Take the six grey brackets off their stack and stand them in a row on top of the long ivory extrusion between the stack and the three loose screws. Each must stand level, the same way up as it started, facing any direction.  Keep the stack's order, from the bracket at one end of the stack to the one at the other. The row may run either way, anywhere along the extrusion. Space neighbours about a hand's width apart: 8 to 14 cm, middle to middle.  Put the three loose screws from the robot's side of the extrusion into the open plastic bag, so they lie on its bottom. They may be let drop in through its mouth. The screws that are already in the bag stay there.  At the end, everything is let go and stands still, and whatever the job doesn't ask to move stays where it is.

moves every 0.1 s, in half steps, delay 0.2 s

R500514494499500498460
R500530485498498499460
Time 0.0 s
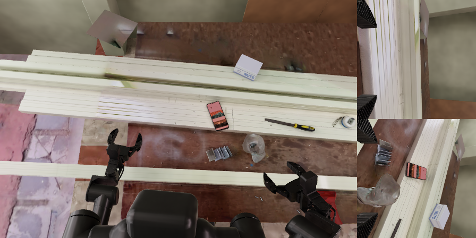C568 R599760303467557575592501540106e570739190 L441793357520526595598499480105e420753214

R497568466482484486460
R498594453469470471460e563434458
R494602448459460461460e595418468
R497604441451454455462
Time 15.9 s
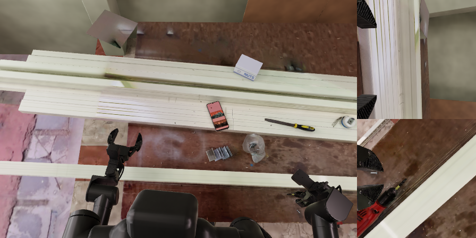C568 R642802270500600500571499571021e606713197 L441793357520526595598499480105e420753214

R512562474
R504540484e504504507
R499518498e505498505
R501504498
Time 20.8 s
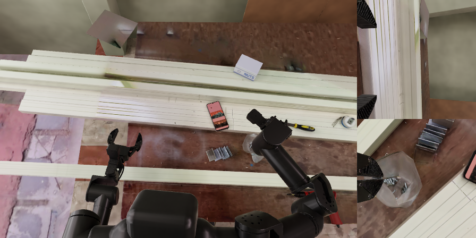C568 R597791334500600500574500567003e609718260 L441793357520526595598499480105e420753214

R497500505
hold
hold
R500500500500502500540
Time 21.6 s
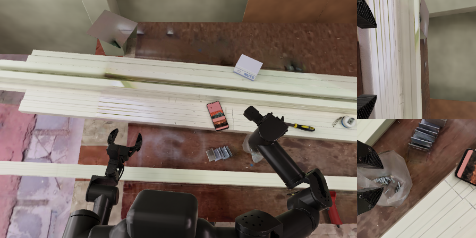C568 R595792337500600500574500567036e607719264 L441793357520526595598499480105e420753214

R472498497500500500516
R431496491499478498505
R401492487499456496500
R388502484498436494500
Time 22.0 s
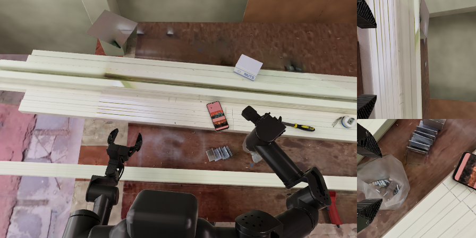C568 R593791336500600500575500566069e606719265 L441793357520526595598499480105e420753214

R391512486498424492500
R400532483495422491500
R411548484497422490500
R421568484496424493500
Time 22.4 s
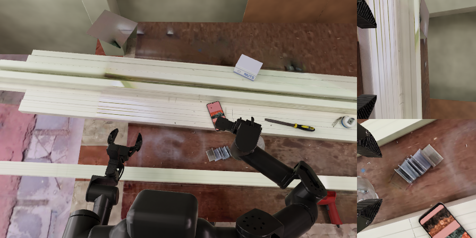C568 R569793334506600500534498594069e604719268 L441793357520526595598499480105e420753214

R426580485496426493500
R439572487498446492500
R444562484497464495500e470518520
R458540490498482499500e476512517
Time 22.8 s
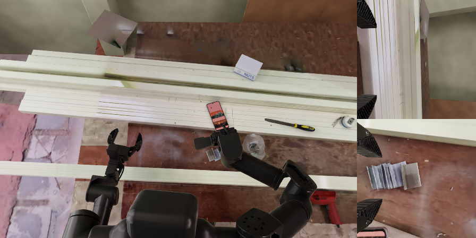C568 R555804332511599504484498599069e601722270 L441793357520526595598499480105e420753214

R474520495
R488508501
R496504499
hold
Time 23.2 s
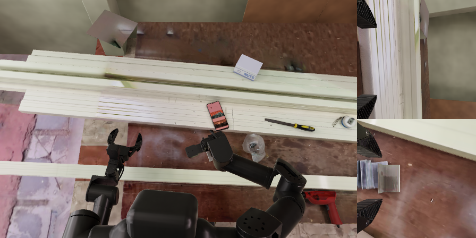C568 R545813330512599504468500595069e596725273 L441793357520526595598499480105e420753214

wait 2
R500508500501500498500
R500516500501500496500
R499526496
R503530497501500498500
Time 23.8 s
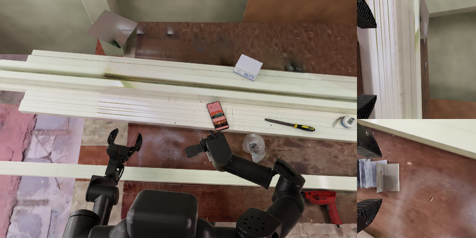C568 R545814330513599505469500595069e595726273 L441793357520526595598499480105e420753214

R505530497
R503528497
R501520498
R501514496
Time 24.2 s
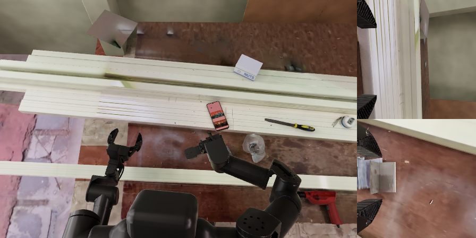C568 R546819331515599506468499595069e593728273 L441793357520526595598499480105e420753214

R499508496
R499504496
hold
hold
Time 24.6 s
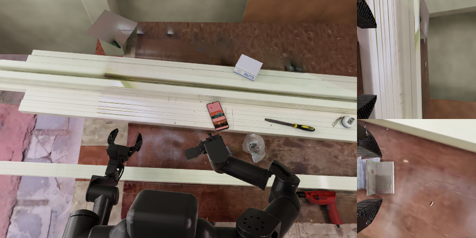C568 R546821331515599506469499595069e592729273 L441793357520526595598499480105e420753214

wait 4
R500500500498500501460
R500500500500500500460
R503498503500500500460
R501498502500500500460
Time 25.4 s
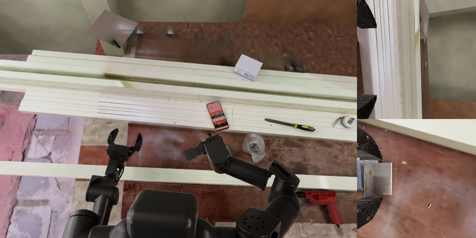C568 R546822330514599505468500595060e592729273 L441793357520526595598499480105e420753214

R499486502500500500460
R498474501500500500460
R480442493500488500490
R461418486499476502490
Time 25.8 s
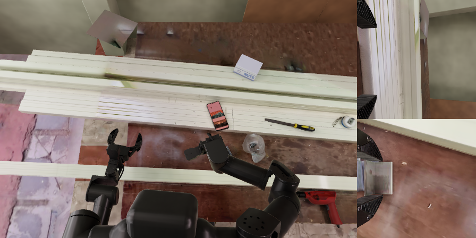C568 R546820330515599504468501595057e593728273 L441793357520526595598499480105e420753214

R428434470495446505490
R412460455493424506490
R411482447491418506490
R419490453491418506490
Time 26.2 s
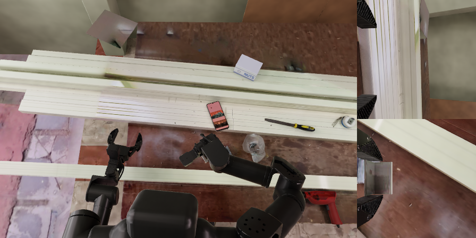C568 R537809326512599505449502586057e595724275 L441793357520526595598499480105e420753214

R413494453491418506490
R409494452492418508490e461504533
R411502453493434506490e450516530
R412510455495452503490
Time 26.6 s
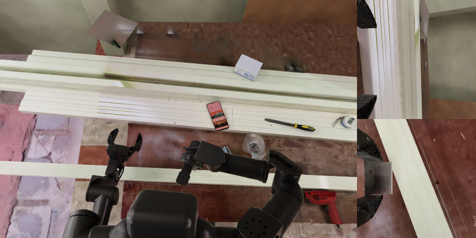C568 R516806313503600502406502533057e592722281 L441793357520526595598499480105e420753214

R437520465499474502490
R464526481500494500490
R487524489
R494518493
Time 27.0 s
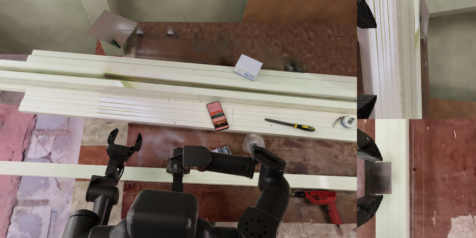C568 R501808305499600501400499504057e583725286 L441793357520526595598499480105e420753214

R502512499
R501508498
R499504496
R499502496
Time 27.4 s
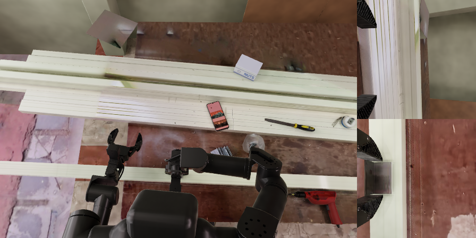C568 R500811304500600500400500505057e580726285 L441793357520526595598499480105e420753214

hold
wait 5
R502500499500498500514
R502500499500500500514
R501498502500500500512
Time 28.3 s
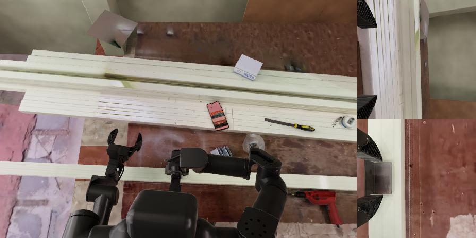C568 R499812304500600500400500505057e580727285 L441793357520526595598499480105e420753214

R501498502500500500505
R501482502
R501466502
R530454521502512499500
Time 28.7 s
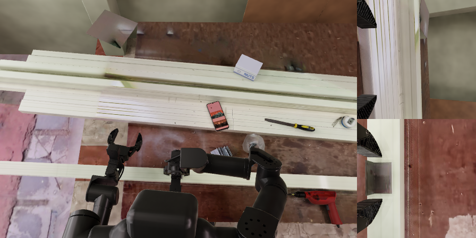C568 R500811303500600499400500504069e581726285 L441793357520526595598499480105e420753214

R564452537504522499500
R597478555507550496500
R611504559509572495500
R612518547509580494500
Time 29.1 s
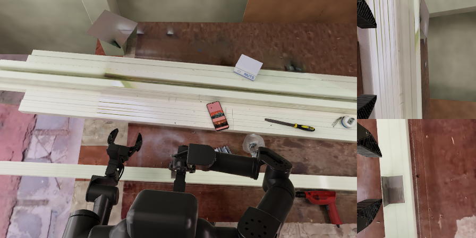C568 R508804309501600501402501518069e588723283 L441793357520526595598499480105e420753214

R601516544509580494500
R600518542507578494500
R607520546507578494500
R596524543507560496500
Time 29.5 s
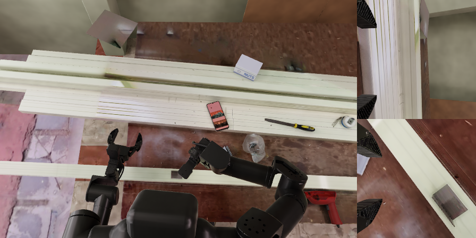C568 R528806319507600505423502564069e596723275 L441793357520526595598499480105e420753214

R580526537505542497500e506512478
R556524522501520498500e502510485
R530522513500506500500
R514512505
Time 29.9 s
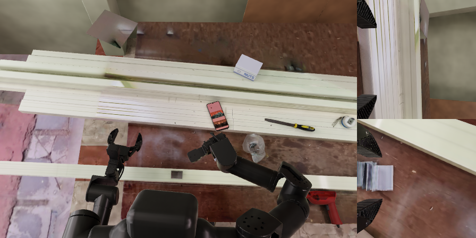C568 R548811329513599506459500591069e599725270 L441793357520526595598499480105e420753214

R509504502
hold
hold
R502508499
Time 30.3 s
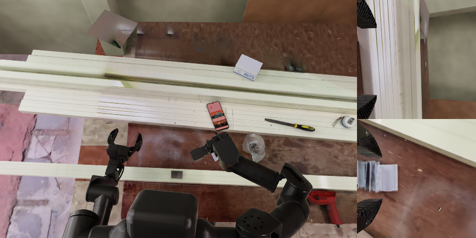C568 R551813330513599506461500592069e599725269 L441793357520526595598499480105e420753214

R502516499
R502526499498498501500
R499530498
R501530498
R499528498
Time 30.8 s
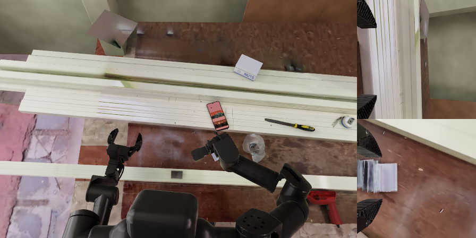C568 R552817330513599506460500592069e599726269 L441793357520526595598499480105e420753214

R499520498
R499514496
R497508497
R497504497
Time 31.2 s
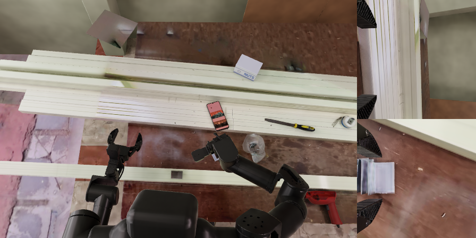C568 R553821331513599506460500592069e597727269 L441793357520526595598499480105e420753214

R496502499
R496502499
R496500499
R496500499
hold
R498500499500500500460
R500498500500500500460
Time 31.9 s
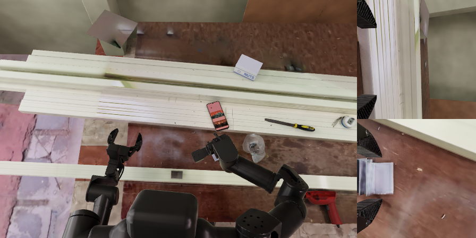C568 R553822330513599505460500592069e597727268 L441793357520526595598499480105e420753214

R500498500500500500460
R500500500500500500460
R498490501500500500460
R498480499500500500460
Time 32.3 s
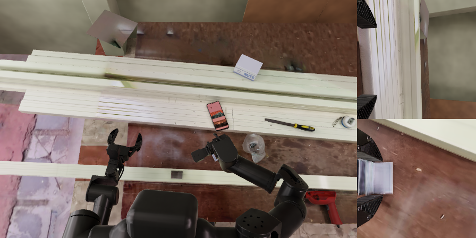C568 R552822330513599505460500592057e597727268 L441793357520526595598499480105e420753214

R488452495501488502490
R483430490499478502490
R463434477497452503490
R448448462495432505490
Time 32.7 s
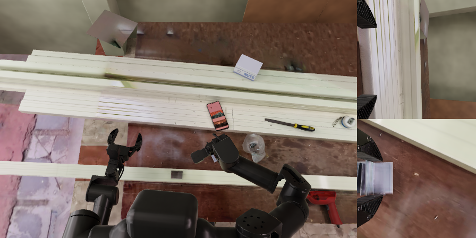C568 R551818328512599504457501590057e599726268 L441793357520526595598499480105e420753214

R447470450493426506490
R452484451495426505490
R449492449495426505490e498498507
R447494448493426504490e489506511
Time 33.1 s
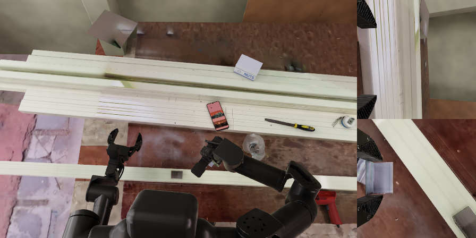C568 R539807319505600504418502557057e603719269 L441793357520526595598499480105e420753214

R442504445493440504490
R443512449497452503490
R459520461499474502490
R473522476499494502490
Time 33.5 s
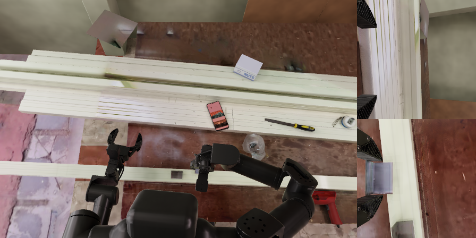C568 R528807307501600501401501512057e601720271 L441793357520526595598499480105e420753214

R488520487
R496518493
R502512499
R500508500
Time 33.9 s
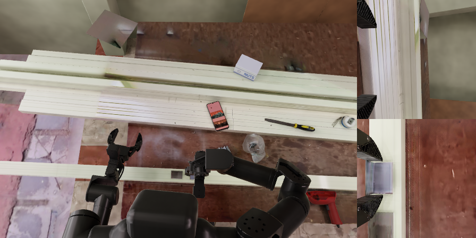C568 R523811303499600501400499504057e598723272 L441793357520526595598499480105e420753214

R500504500
hold
hold
hold
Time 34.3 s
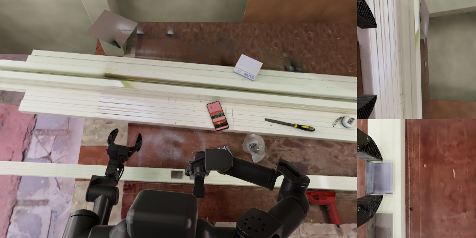C568 R523812303500600501400499505057e598723272 L441793357520526595598499480105e420753214

R502502499499500498514
R502500499499500498514
R498498501500500500512
R498496501500500500505
R501484502
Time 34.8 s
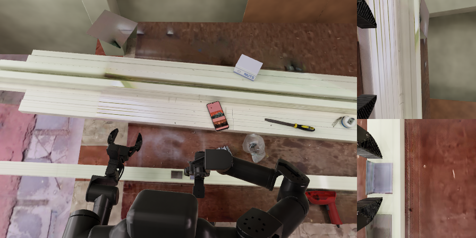C568 R523812303500600500400500505067e598723272 L441793357520526595598499480105e420753214

R501472502
R521456523504514499500
R540448541506530498500
R557472557509554495500
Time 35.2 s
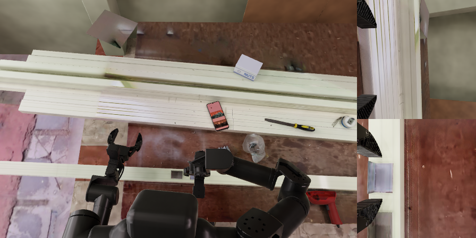C568 R524809303500600500400500506069e599722272 L441793357520526595598499480105e420753214

R564500562509570494500
R565516549507574494500
R560516548507574494500
R562518548505574495500e489532480
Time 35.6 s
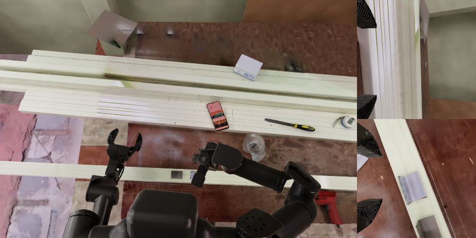C568 R535805314504600505411501546069e603720268 L441793357520526595598499480105e420753214

R561520552507576494500e478538487
R556526545505562497500
R548530541503546497500
R535524530501526498500
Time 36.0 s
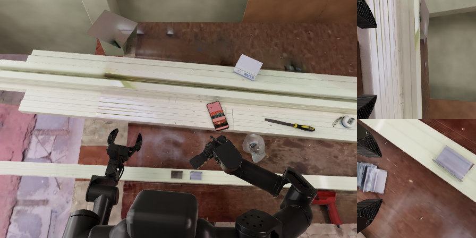C568 R548809325511599506448501585069e601725265 L441793357520526595598499480105e420753214

R517518518500508500500
R506510507
R502502501
hold
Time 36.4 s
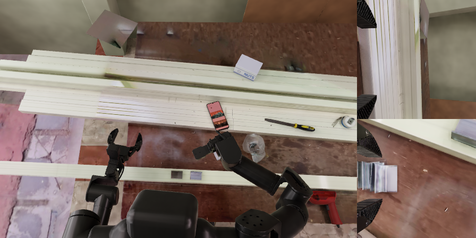C568 R554813331513599505462500593069e599728265 L441793357520526595598499480105e420753214

hold
R499508502499500502500
R501516502497500505500
R504522501
R504526501499500502500
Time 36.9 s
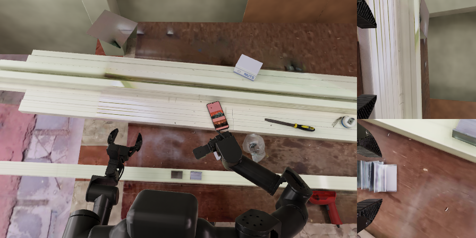C568 R554814331512599505462500593069e599728265 L441793357520526595598499480105e420753214

R502528499
R504526499
R502518499
R499514498
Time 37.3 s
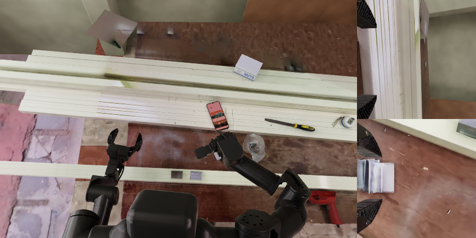C568 R555819331510599504462500593069e598729265 L441793357520526595598499480105e420753214

R499508498
R499504496
hold
hold
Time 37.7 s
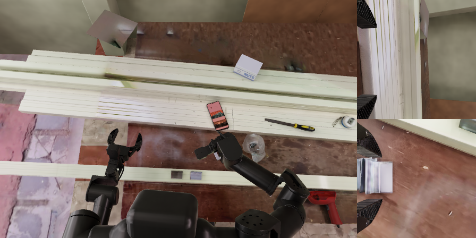C568 R555821332510599504462500593069e597729265 L441793357520526595598499480105e420753214

R499500498500500500460
R499500498500500500460
R500500500500500500460
R500500500500500500460
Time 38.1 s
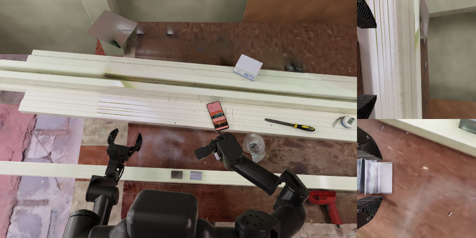C568 R555822331510599504462500593059e597730265 L441793357520526595598499480105e420753214

R498486499500500500460
R496474499500500500460
R491446488499476502490
R487422481497450503490
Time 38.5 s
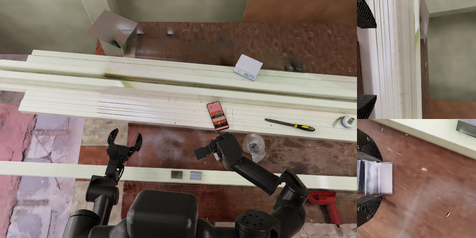C568 R554820330510599503462501593057e598728265 L441793357520526595598499480105e420753214

R488432464497432503490
R487454450497420505490
R491478436495416505490
R494486438495418503490
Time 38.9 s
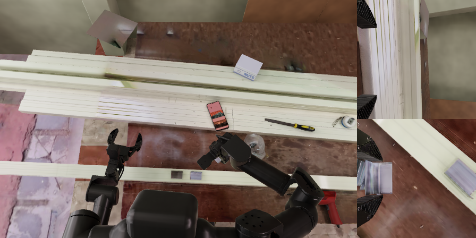C568 R551809323506600503429502570057e605721264 L441793357520526595598499480105e420753214

R492496430495422503490e512486491
R488502425495426503490e506496490
R490516439495458503490
R494524460498488501490
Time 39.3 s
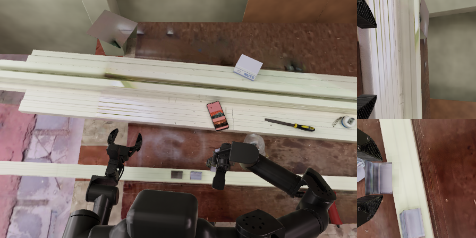C568 R548807310501600502403501523057e610714262 L441793357520526595598499480105e420753214

R499522480
R499516490
R501510502
R501506502
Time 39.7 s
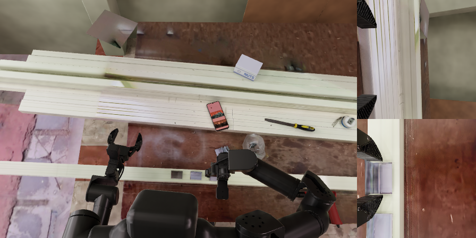C568 R547811301500600500400500504057e610715260 L441793357520526595598499480105e420753214

hold
hold
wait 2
R500500500500500500514
R500500500500500500514
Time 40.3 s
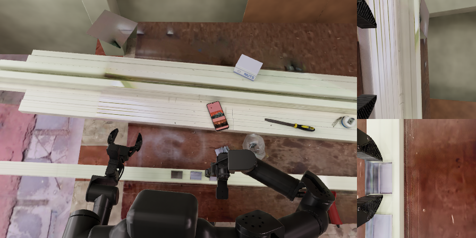C568 R547812301500600500400500505057e610716260 L441793357520526595598499480105e420753214

R500498500500500500512
R500498500500500500505
R500486500
R500474500
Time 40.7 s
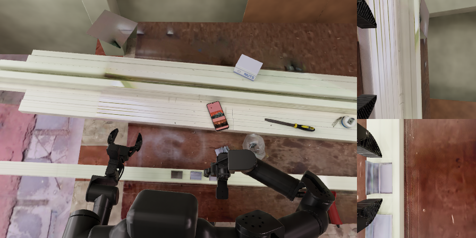C568 R547812301500600500400500505068e610716260 L441793357520526595598499480105e420753214

R508458523504520499500
R514448544505540497500
R519472555507556496500
R518500559509568495500
